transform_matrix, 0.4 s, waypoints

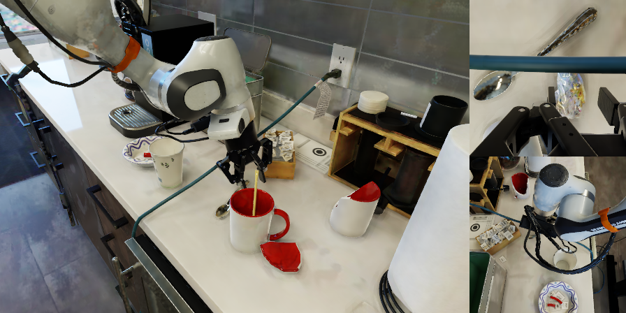R 666 -137 57, 18 -20 -96, 96 -16 21, 50. Camera 246 -576 533, 53 64 -55, 78 -63 1
matrix: 0.195 0.964 0.178 0.666 0.967 -0.158 -0.202 -0.137 -0.166 0.211 -0.963 0.057; gripper: 0.050

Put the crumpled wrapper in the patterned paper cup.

matrix: 0.202 0.963 0.177 0.672 0.965 -0.166 -0.202 -0.145 -0.166 0.211 -0.963 0.020
